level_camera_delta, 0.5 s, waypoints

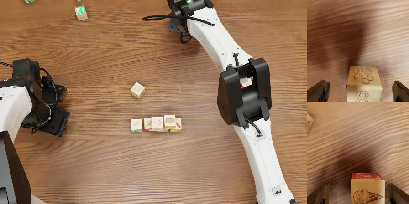R 109 869 549, 15 90 42, 94 -1 -33, 62. L -275 861 236, 0 100 0, 97 0 -24, 62. Camera 890, 0 94 33, 100 0 0

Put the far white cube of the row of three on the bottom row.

R505502504501502500501 L501505498498501499501
